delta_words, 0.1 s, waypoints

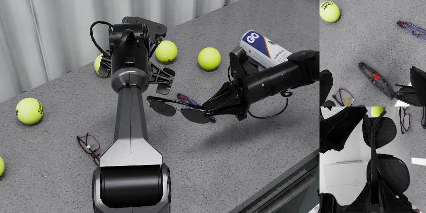R 105 560 619, -91 21 -36, 19 98 11, 8. L -48 536 688, -1 80 59, 95 19 -24, 99. Camera 724, 0 67 74, 100 0 0

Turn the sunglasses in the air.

R right 0 tipaway 0 close 8 L left 6 down 20 near 25 tipaway 2 tipright 1 open 1
